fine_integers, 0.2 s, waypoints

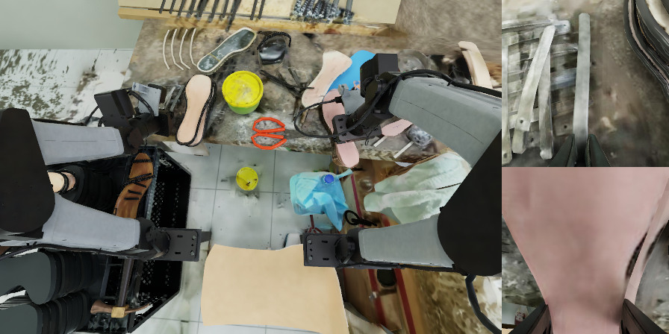R 304 -251 44, 12 -1 -99, 18 -98 3, 45. L 379 269 25, 71 -17 -69, -22 -98 1, 9. Camera 51 -19 586, 28 4 -96, 3 -100 -4
30433,-25132,4383,31072,2823,1875,4466,37905,26873,2505,27833,-3001,11995,881

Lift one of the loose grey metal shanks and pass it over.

30424,-25152,4356,31053,2817,1930,4054,37994,26865,2614,27803,-3036,12017,224
